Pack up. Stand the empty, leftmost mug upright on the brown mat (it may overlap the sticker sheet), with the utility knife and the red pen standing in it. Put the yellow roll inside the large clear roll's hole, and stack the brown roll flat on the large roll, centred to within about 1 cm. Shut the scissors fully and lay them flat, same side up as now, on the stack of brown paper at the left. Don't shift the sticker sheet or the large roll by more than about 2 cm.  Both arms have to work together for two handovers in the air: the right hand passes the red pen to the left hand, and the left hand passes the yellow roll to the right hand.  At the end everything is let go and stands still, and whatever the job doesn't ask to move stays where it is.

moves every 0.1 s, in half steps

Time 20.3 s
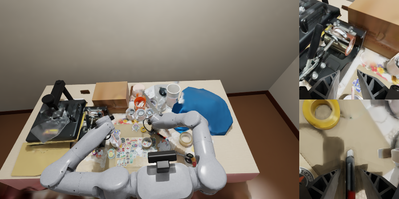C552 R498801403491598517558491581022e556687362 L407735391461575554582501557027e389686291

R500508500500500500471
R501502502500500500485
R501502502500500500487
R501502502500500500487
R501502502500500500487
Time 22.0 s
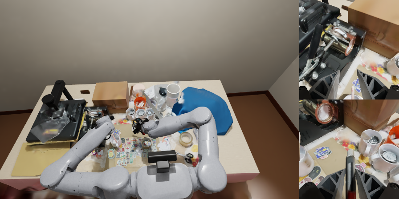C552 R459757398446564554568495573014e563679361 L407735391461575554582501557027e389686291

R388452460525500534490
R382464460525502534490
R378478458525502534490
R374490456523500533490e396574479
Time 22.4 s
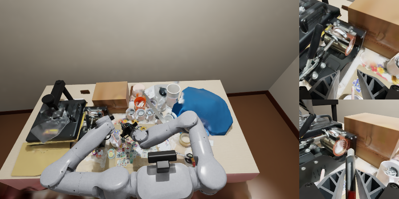C552 R436748392434536566570498571014e548689360 L407735391461575554582501557027e389686291

R391508460520500525490e403576468
R405522464516502521490
R439540476509502513490
R471554483504500505490
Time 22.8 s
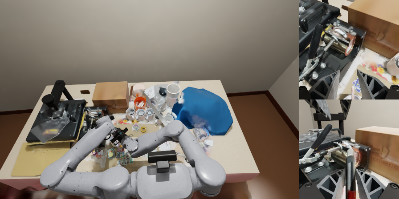C552 R420753387431520570571500570014e532702354 L407735391461575554582501557027e389686291

R493568495
R497578497e492562470 Le498490501
R500578497e495564467 Le498488501
R503576497 L498496501
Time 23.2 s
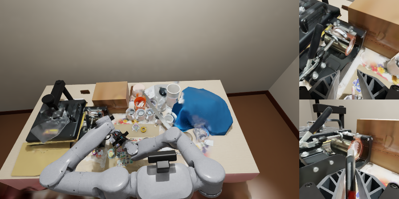C552 R419767386431519570571500571014e530712348 L407735391461575554582501557027e389685291

R502554499
R500538497
R499518498498500501515
R499508498500500500515
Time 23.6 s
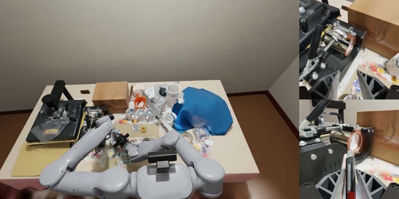C552 R419773386431520570571500570021e529716345 L407735391461575554582501557027e389685291

R511498488501500502511e520512501 L522520504502512499540
R524494476e531510508 L542538508504524502540
R557496458486500491500 L563564508504540505528
R579488447477498483500 L579580511505550503509
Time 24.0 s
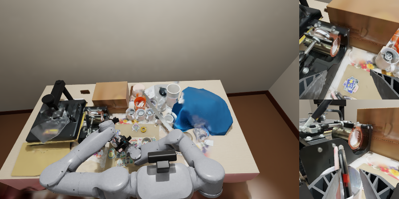C552 R425773380431524569571500571027e535717348 L415740395471571564591499542067e389686290

R602476464466498477500 L581588504505554503500
R620480479455498467500 L578586504505556503500
R624472495453498464500 L575584503504556502500
R619472502454498466500 L572582506506556500500
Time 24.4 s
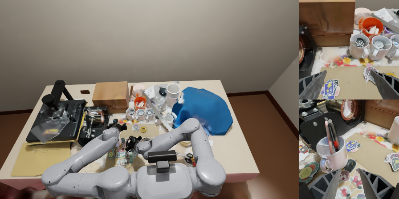C552 R450771372442563551570507571027e558701358 L435757398504565576600500495069e389689289

R614472509454498466500 L572580506507556499500
R613474507451500466500 L572580506507556499500
R613470513453500467500 L575582509506556498500
R614472512453500467500 L576582511507556496500
